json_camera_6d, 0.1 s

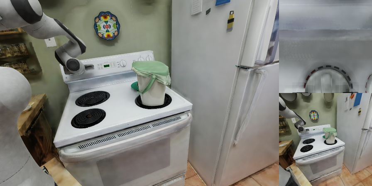R -446 -177 1040, -26 -6 96, -95 20 -24, 34. Camera 438, -9 -90 -43
{"arm": {"position": [-0.446, -0.177, 1.040], "rotation": [0.181, 0.977, 0.114, -0.948, 0.204, -0.245], "gripper": 0.034}}

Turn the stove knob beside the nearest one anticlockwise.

{"arm": {"position": [-0.446, -0.176, 1.040], "rotation": [0.181, 0.977, 0.113, -0.948, 0.204, -0.244], "gripper": 0.029}}
